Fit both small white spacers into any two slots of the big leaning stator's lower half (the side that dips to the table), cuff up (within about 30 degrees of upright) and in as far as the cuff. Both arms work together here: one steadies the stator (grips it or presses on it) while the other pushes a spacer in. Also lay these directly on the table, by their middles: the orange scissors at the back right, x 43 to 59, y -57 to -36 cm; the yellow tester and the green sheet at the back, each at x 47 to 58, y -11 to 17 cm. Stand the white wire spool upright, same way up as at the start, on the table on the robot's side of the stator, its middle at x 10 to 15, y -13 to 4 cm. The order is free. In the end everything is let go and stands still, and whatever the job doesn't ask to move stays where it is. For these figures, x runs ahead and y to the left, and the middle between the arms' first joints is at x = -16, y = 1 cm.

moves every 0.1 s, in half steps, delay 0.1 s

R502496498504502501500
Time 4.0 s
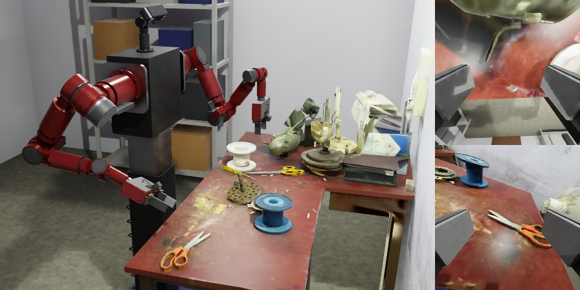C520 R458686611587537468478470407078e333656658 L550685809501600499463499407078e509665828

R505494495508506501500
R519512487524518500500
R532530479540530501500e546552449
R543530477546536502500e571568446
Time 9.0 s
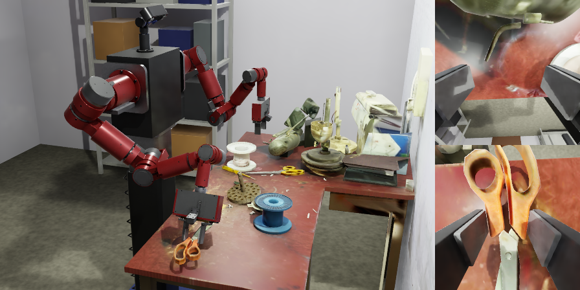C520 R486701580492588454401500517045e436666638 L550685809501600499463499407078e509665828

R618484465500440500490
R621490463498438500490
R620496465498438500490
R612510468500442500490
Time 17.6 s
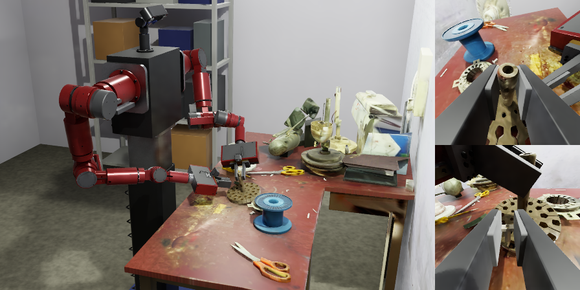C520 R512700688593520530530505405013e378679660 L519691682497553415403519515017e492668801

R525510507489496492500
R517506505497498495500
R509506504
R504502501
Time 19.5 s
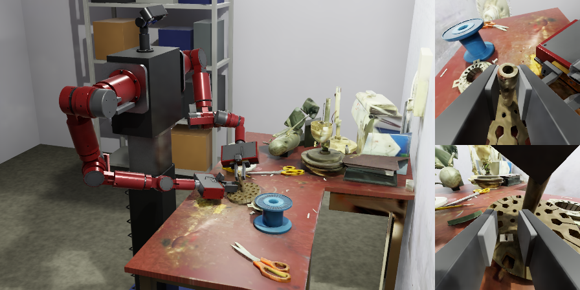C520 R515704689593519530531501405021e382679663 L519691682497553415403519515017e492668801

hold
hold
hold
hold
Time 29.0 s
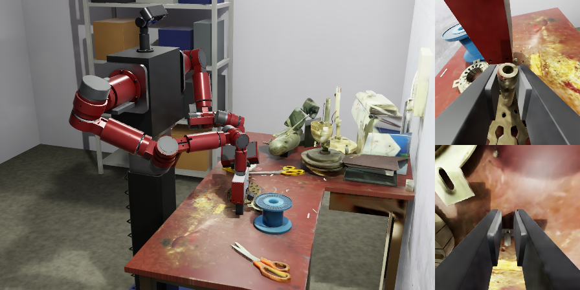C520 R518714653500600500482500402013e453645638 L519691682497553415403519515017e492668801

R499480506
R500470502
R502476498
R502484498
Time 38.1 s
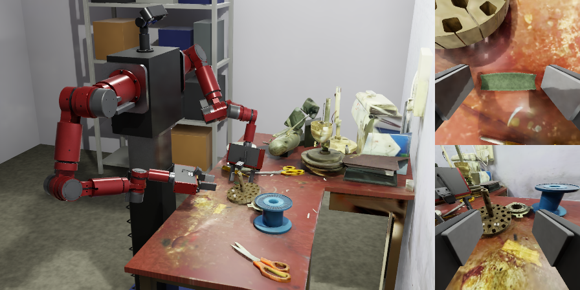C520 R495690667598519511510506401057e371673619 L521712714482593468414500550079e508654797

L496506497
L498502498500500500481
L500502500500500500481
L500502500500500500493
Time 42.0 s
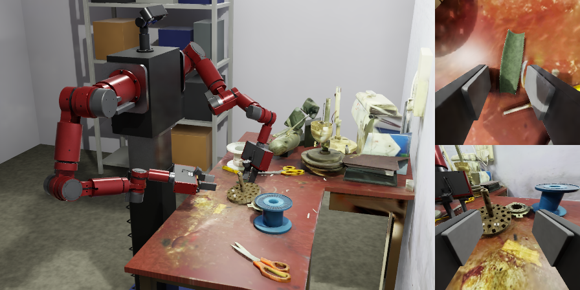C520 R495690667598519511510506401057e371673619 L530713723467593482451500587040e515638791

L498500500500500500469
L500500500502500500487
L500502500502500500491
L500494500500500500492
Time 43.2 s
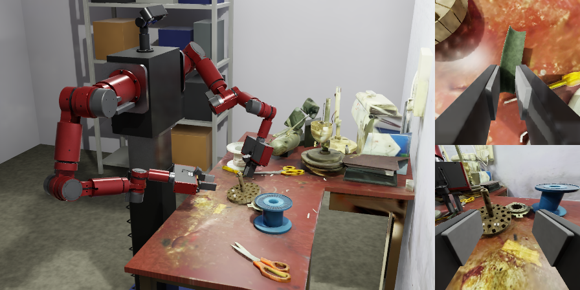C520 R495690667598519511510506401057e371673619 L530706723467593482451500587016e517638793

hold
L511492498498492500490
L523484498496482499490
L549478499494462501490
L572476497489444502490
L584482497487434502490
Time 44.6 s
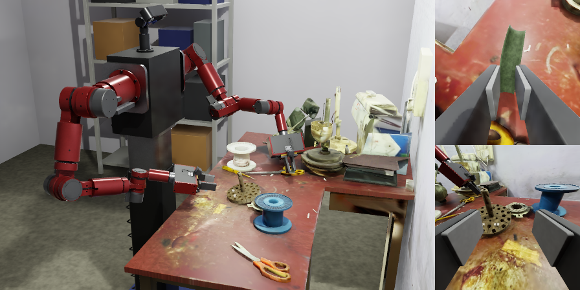C520 R495690667598519511510506401057e371673619 L582702720527581447409504459016e514651803

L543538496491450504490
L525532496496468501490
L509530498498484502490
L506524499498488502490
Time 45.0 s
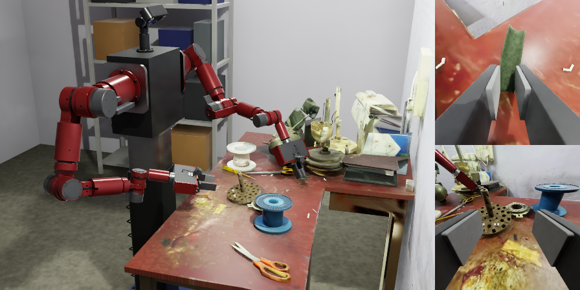C520 R495690667598519511510506401057e371673619 L587708719537579451420501440016e511651800

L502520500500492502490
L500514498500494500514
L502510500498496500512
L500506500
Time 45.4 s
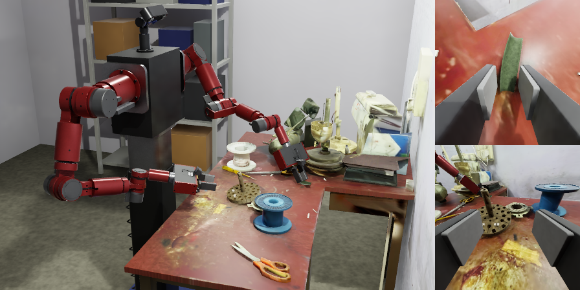C520 R495690667598519511510506401057e371673619 L588711719539579452423500436028e510651799

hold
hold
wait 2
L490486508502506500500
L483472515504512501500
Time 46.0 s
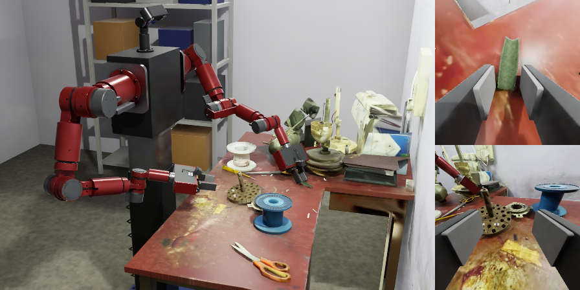C520 R495690667598519511510506401057e371673619 L587710720538579452422500438028e510653801

L461452534506530501534
L440432552508544499534
L429432564510552500517
L418436570512558500500
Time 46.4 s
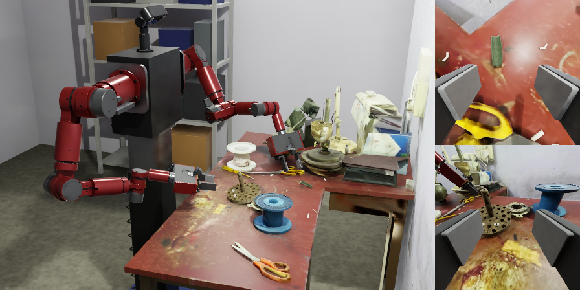C520 R495690667598519511510506401057e371673619 L571695732517584448404502472062e512657812

L416440572510558500500
L411446573510558500500
L411450575512558500500
L409454577512558500500
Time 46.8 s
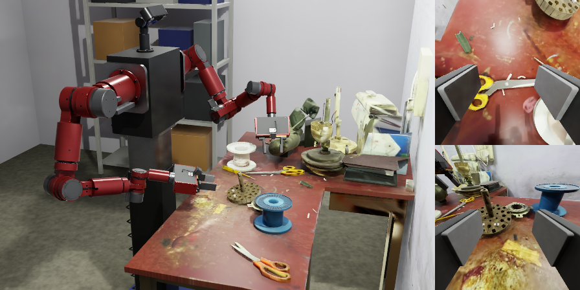C520 R495690667598519511510506401057e371673619 L550684748492588454402501519062e516657823

L416468568510550500500
L424484561508544499500
L450498542504528499500
L476510522502510498500
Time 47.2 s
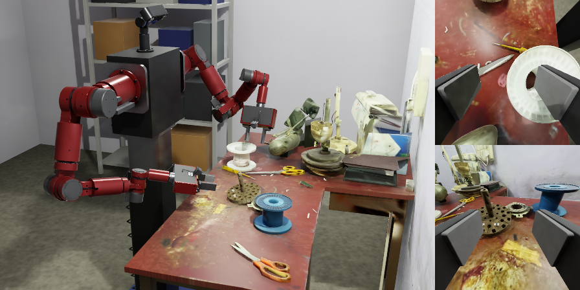C520 R495690667598519511510506401057e371673619 L536681759481591462410500544062e518657828

L488508510
L495502503
hold
hold
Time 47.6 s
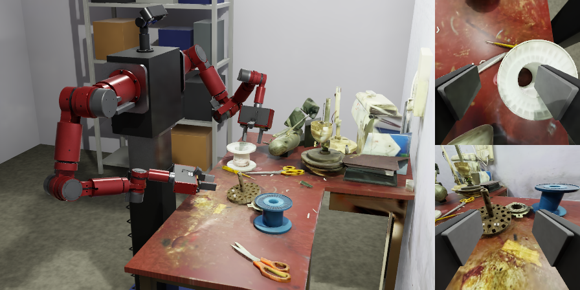C520 R495690667598519511510506401057e371673619 L535681760481591462411500545062e517658830

hold
L500510500
L498518500
L496530499
L496540499502502502500
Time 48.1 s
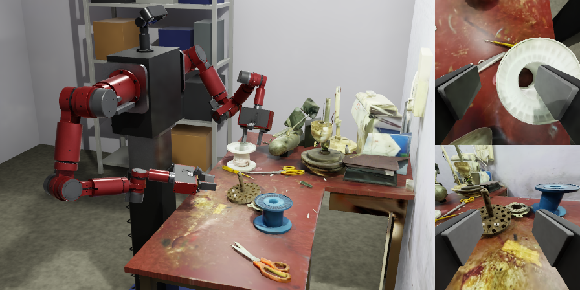C520 R495690667598519511510506401057e371673619 L535686760481591462411500545062e515660831

L496538501
L498530502
L498520502
L498512502
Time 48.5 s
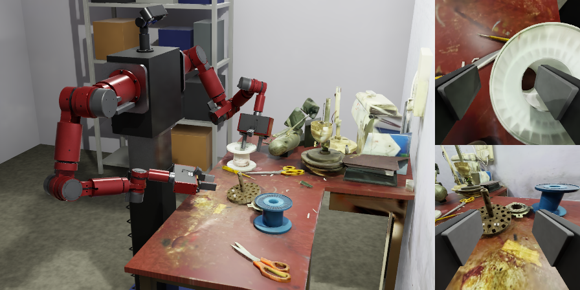C520 R495690667598519511510506401057e371673619 L534692760480591463411499546062e514661832

L500504500500500500466
L500500500500500500466
L500498500500500500483
L500498500500500500492
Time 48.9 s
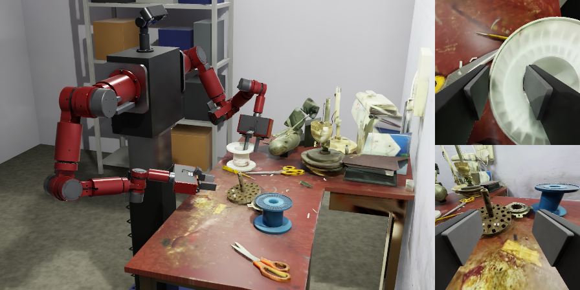C520 R495690667598519511510506401057e371673619 L534692760480591463411499546037e514662832

L500486500500500500492
L500476500500500500492
L502472498
L502472498
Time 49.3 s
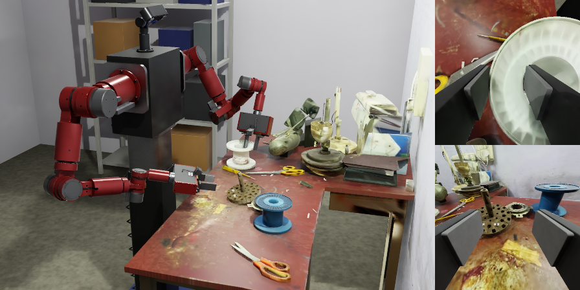C520 R495690667598519511510506401057e371673619 L534688760480591463411499546037e515661831

L500484498
L500496498
hold
hold
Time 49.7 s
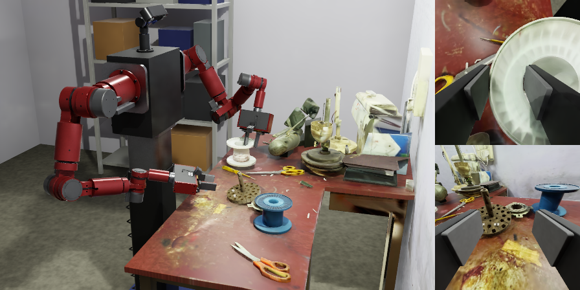C520 R495690667598519511510506401057e371673619 L534686759480591463411499546037e516659828

L492490486
L482480474
L463472444
L448470417
L438476403
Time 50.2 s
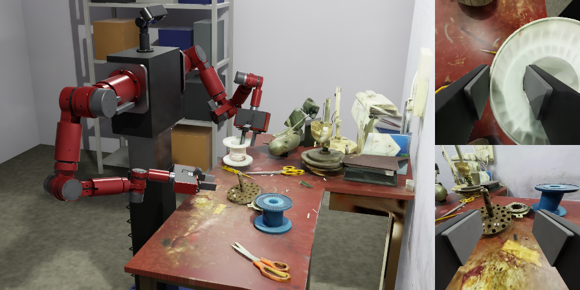C520 R495690667598519511510506401057e371673619 L525681746480591463411499545037e514658818

L434482396
L430492394
L430498396
L435510403
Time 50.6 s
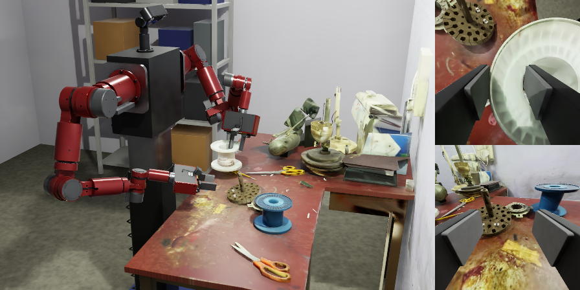C520 R495690667598519511510506401057e371673619 L511680724480591463411499545037e509656803

L439522410
L453530434e454508453
L467532457e457514468
L476528473
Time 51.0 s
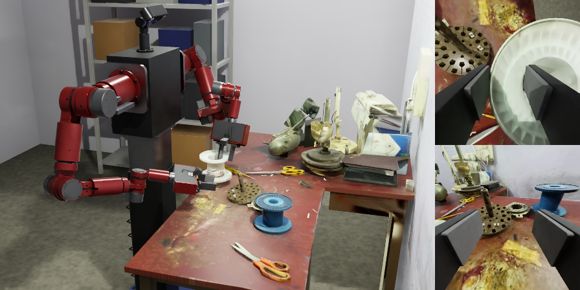C520 R495690667598519511510506401057e371673619 L503686711481591463411499545037e503656794

L490524490
L495520495
L496518497
L498514498e482510497
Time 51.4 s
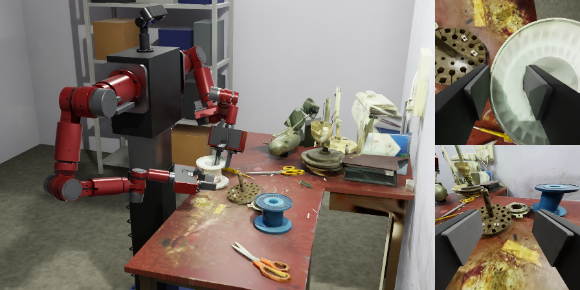C520 R495690667598519511510506401057e371673619 L502690709480591463411499546037e500657793

L498510500e481510494
L496502497
hold
hold
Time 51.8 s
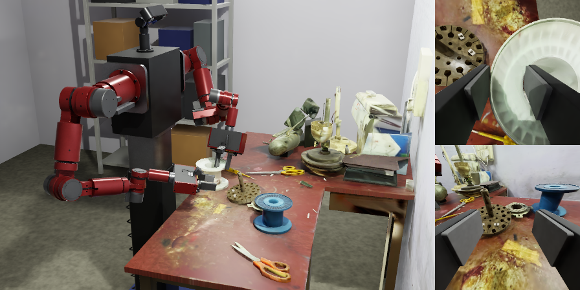C520 R495690667598519511510506401057e371673619 L501692709480591463411499546037e498658792

hold
L500500500500500500522
L500500500500500500522
L500486502500498500508
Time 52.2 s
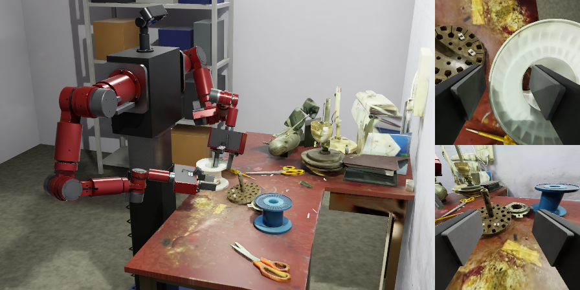C520 R495690667598519511510506401057e371673619 L501691709480591463411499545059e498658792

L499474504
L504460521500480500500
L510450543500464500500
L512474567502448500490
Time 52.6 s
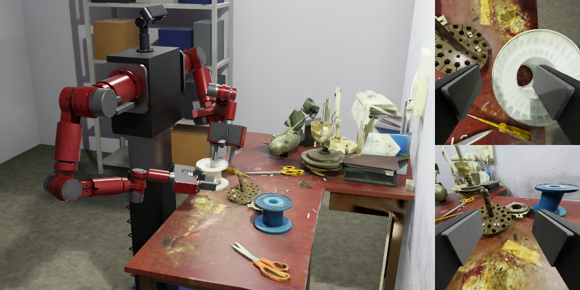C520 R495690667598519511510506401057e371673619 L503683714486591461405499532059e496661794

L516496588504430501490e447556533
L514520592504426501500e430560536
L510536589504426503500
L511548585504430503500
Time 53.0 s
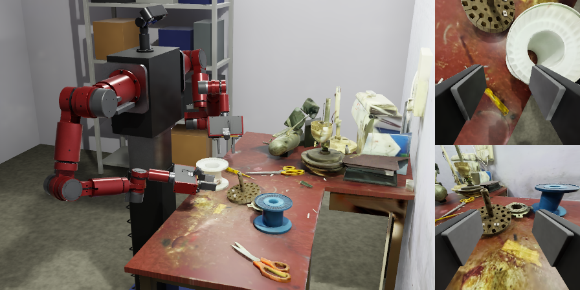C520 R495690667598519511510506401057e371673619 L507685734509592462403499474050e485671801

L512556579504432503500
L508562567504440503500e413536531
L506564554504446503500e407526520
L498552532503464505500
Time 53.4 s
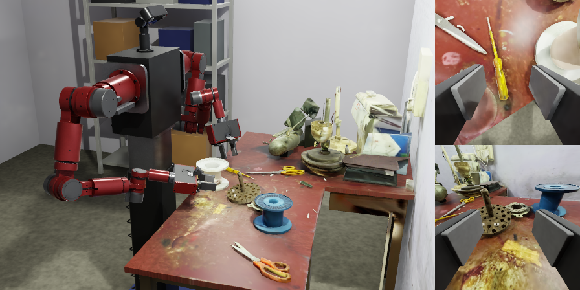C520 R495690667598519511510506401057e371673619 L511698749525593473429499430050e471679809

L499536516504484503500
L501516508502492500500e474502499
L499504504e479500494
hold
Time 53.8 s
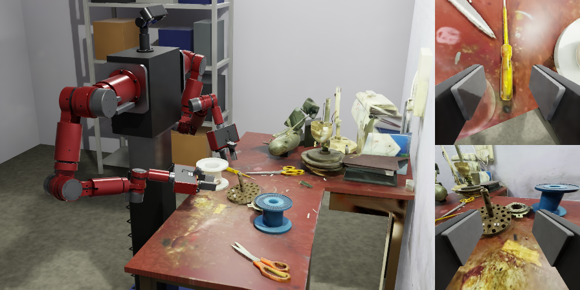C520 R495690667598519511510506401057e371673619 L511702751526593476433500426050e465680810

hold
hold
L502508498500500500491
L505518497500500500491
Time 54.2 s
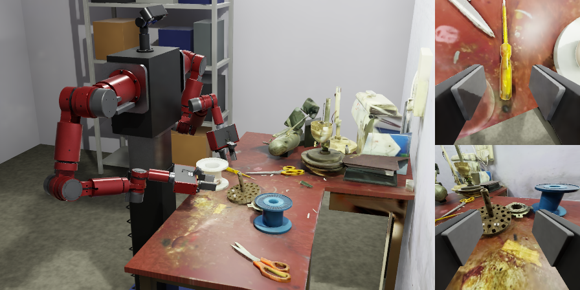C520 R495690667598519511510506401057e371673619 L511702750526593476433500426044e463680810

L509530498500498500500
L511538496e467500500
L508536499e463498493
L500532498
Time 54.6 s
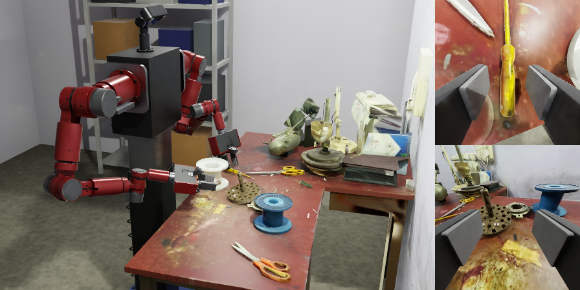C520 R495690667598519511510506401057e371673619 L513709749527593476433500425042e461680811

L500522498
L500512500
L500506500500498500460e483496491
L500502502500498500460e482496489
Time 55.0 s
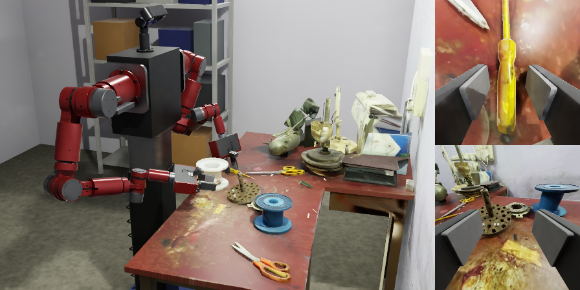C520 R495690667598519511510506401057e371673619 L514712749527593476434500425023e458680811

L498502500500498502477
L500502500500500500482
L500496500500500500482
L500490502500500500482
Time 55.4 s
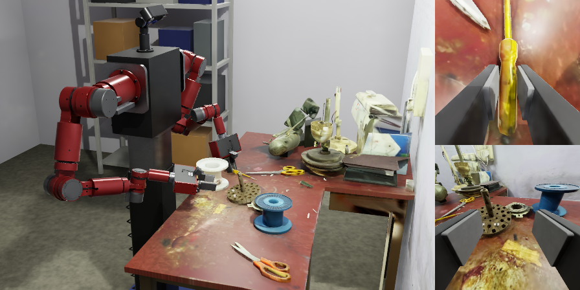C520 R495690667598519511510506401057e371673619 L513712749527593476434500425019e456680809

L500478500
L500470498e498490475
L500474498e498492477
L498482498
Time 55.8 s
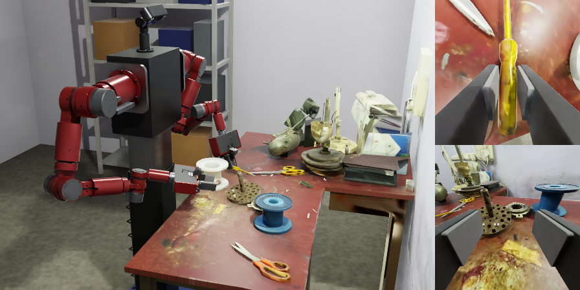C520 R495690667598519511510506401057e371673619 L513707749527593476434500425019e456679807

L500492498
hold
hold
hold
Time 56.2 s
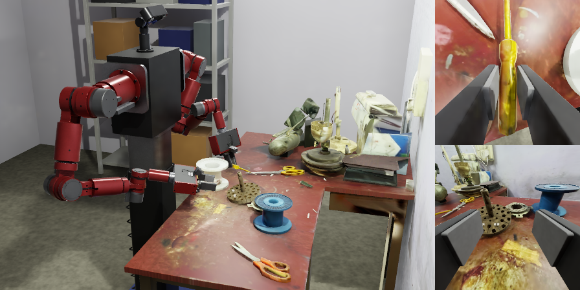C520 R495690667598519511510506401057e371673619 L514706749527593476434499425019e459678804

L514490492
L527480485
L559472464496502497490
L587468447495502495490
L602470442493502493490
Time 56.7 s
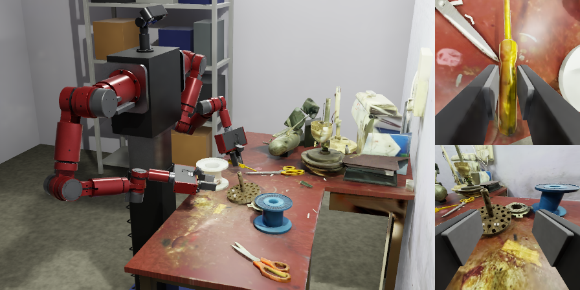C520 R495690667598519511510506401057e371673619 L525701742528593474433499426019e467674800

L607476436493502493490e604470485
L609482437495502493490e611464494
L617486440496502489490
L613492439494502491490
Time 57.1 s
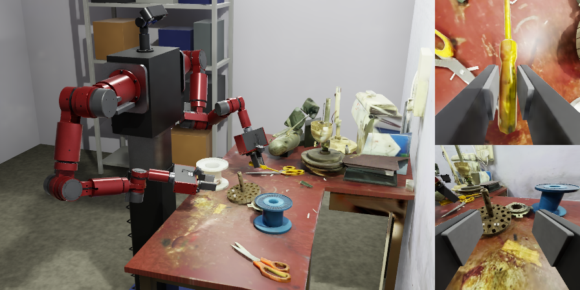C520 R495690667598519511510506401057e371673619 L552698725533589467431499428019e489664794

L609498439495502493490
L602508445497502493490e585434489
L595514448495502493490e579428492
L577522467497500493490
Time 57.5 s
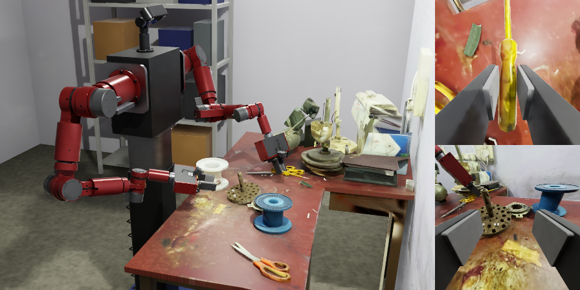C520 R495690667598519511510506401057e371673619 L570701714536586463429499429019e501653791

L551524477
L527524487500500498490
L515518495
L507520497
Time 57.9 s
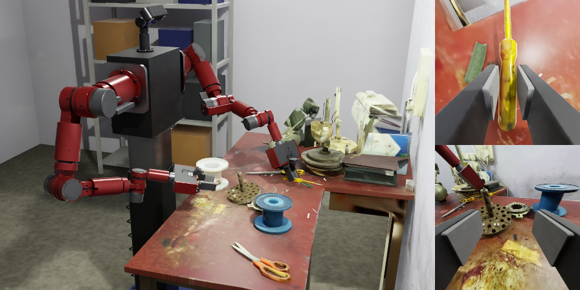C520 R495690667598519511510506401057e371673619 L578707710537585463429500429019e508644789

L504516499
L504512499e511494506
L502508498e511496508
L506504503
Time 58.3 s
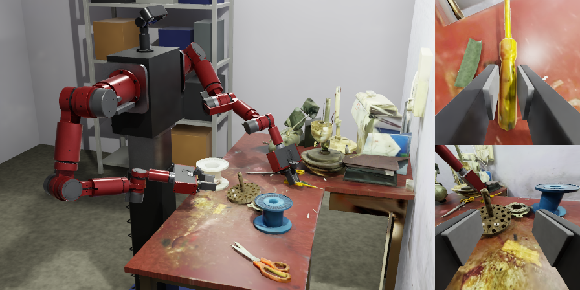C520 R495690667598519511510506401057e371673619 L578709709537585463429500429019e509642788

hold
hold
hold
L500500502498500500516
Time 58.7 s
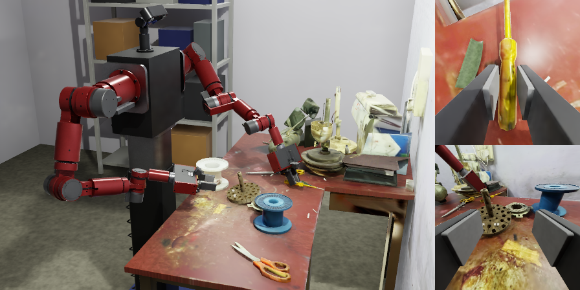C520 R495690667598519511510506401057e371673619 L578709709537585463429500429019e510642789

L500500502498500500516
L495490505500500500508
L493474507
L483458517500502500521
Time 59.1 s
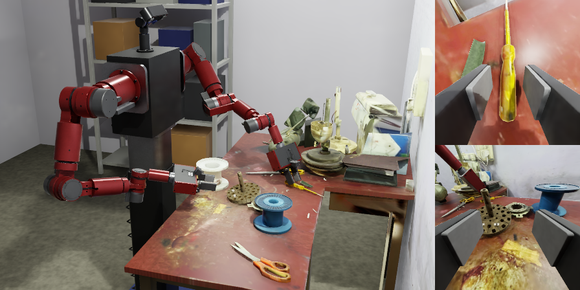C520 R495690667598519511510506401057e371673619 L577705711537585463429500429043e509647791

L475444528500502500521
L471454533498500500506
L471466535
L479484527e495530530
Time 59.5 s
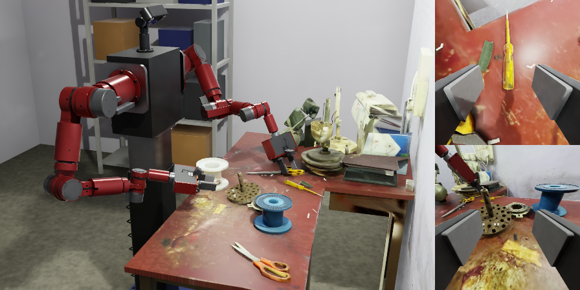C520 R495690667598519511510506401057e371673619 L572696717537585463429500430057e507652795

L487496516e500518522
L494498511
L497500504
hold
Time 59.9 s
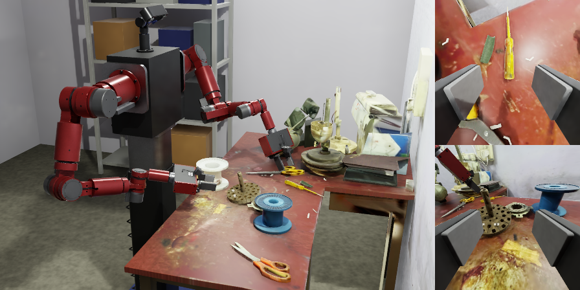C520 R495690667598519511510506401057e371673619 L570696719537585463429500430057e507655798

hold
hold
hold
hold
hold
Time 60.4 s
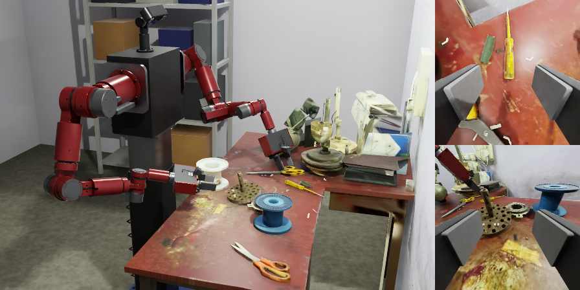C520 R495690667598519511510506401057e371673619 L570696719537585462429500430057e507656798

hold
hold
hold
hold
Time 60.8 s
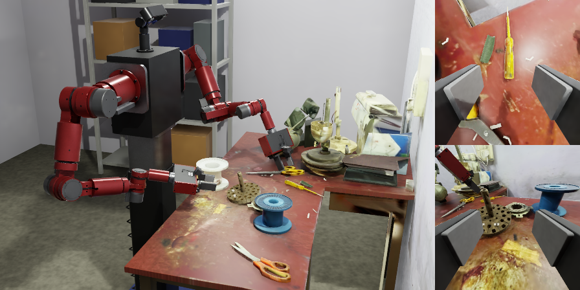C520 R495690667598519511510506401057e371673619 L570696719537585462429500430057e506656799

hold
hold
hold
hold
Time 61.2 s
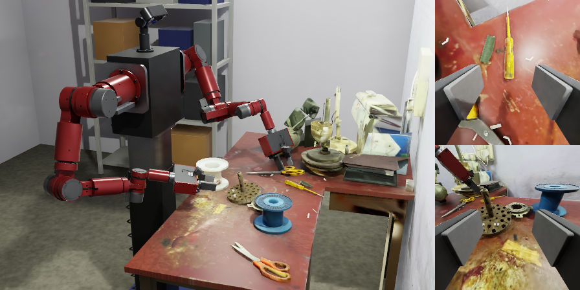C520 R495690667598519511510506401057e371673619 L570696719537585462429500430057e506656799

done
